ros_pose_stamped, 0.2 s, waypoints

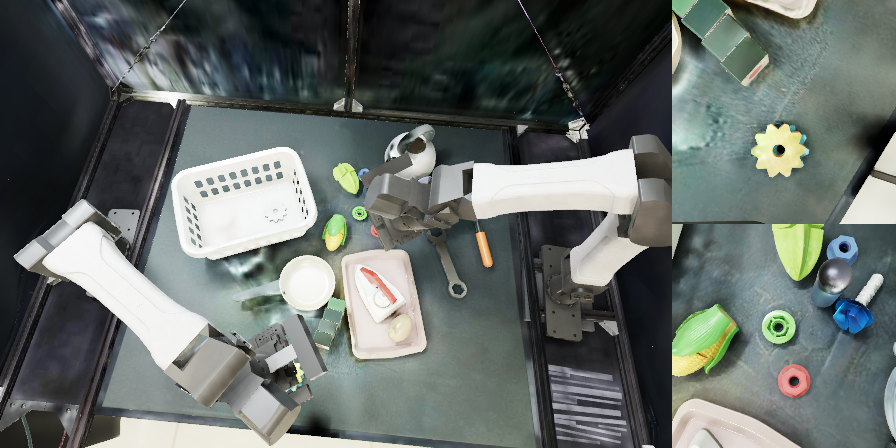R 62 -114 87, 34 27 -90, 58 -81 -2, 50. L -239 105 96, 13 -27 -95, -85 -52 4, 74. Camera -259 -10 832, 41 2 -91, 9 -100 2
right_pose: {position: {x: 0.0622, y: -0.1138, z: 0.0872}, orientation: {x: -0.929, y: -0.296, z: -0.209, w: 0.079}}
right_gripper: {position: 0.0496}
left_pose: {position: {x: -0.2387, y: 0.1045, z: 0.0957}, orientation: {x: 0.864, y: -0.480, z: 0.123, w: 0.090}}
left_gripper: {position: 0.0740}

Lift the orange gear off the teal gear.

right_pose: {position: {x: 0.0648, y: -0.1189, z: 0.0776}, orientation: {x: -0.934, y: -0.287, z: -0.201, w: 0.065}}
right_gripper: {position: 0.0495}
left_pose: {position: {x: -0.2424, y: 0.1096, z: 0.0860}, orientation: {x: 0.866, y: -0.480, z: 0.115, w: 0.074}}
